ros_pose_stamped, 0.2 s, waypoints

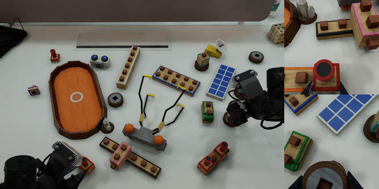R 429 -267 72, 56 24 -79, 40 -92 1, 51. L 258 179 36, 63 -49 -60, -62 -79 -1, 31. Camera -1 3 698, 61 1 -79, 0 -100 -2
right_pose: {position: {x: 0.4285, y: -0.2672, z: 0.0721}, orientation: {x: -0.927, y: -0.194, z: -0.315, w: 0.062}}
right_gripper: {position: 0.0513}
left_pose: {position: {x: 0.2583, y: 0.1789, z: 0.0359}, orientation: {x: 0.845, y: -0.294, z: 0.423, w: 0.144}}
left_gripper: {position: 0.0305}

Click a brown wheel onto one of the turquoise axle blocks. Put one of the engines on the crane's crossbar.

right_gripper: {position: 0.0744}
left_pose: {position: {x: 0.2591, y: 0.1800, z: 0.0359}, orientation: {x: 0.846, y: -0.291, z: 0.424, w: 0.141}}
left_gripper: {position: 0.0692}
